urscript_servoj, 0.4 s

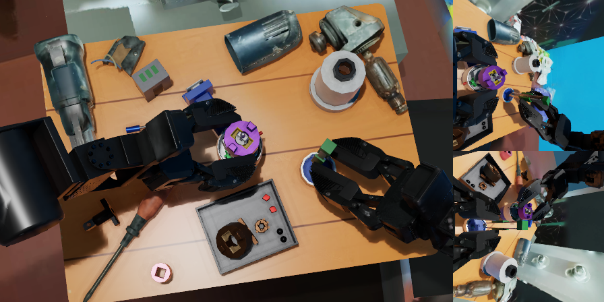R joints 3 -58 36 -116 -32 10 12, 365 -102 108, 48 72 -50, 84 -54 1, 19. L joints -40 55 -77 -109 43 13 -9, 390 17 104, 33 -77 -55, -92 -39 -1, 50. Camera 192 28 1016, 19 1 -98, 7 -100 0
servoj([0.0496, -1.0180, 0.6335, -2.0205, -0.5562, 0.1665, 0.2181]) # right
rq_move(195) # right
servoj([-0.6939, 0.9554, -1.3468, -1.8969, 0.7530, 0.2235, -0.1587]) # left
rq_move(100) # left

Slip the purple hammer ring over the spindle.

servoj([0.0480, -1.0189, 0.6322, -2.0280, -0.5582, 0.1710, 0.2154]) # right
rq_move(236) # right
servoj([-0.6860, 0.9522, -1.3537, -1.8814, 0.7456, 0.2206, -0.1598]) # left
rq_move(142) # left
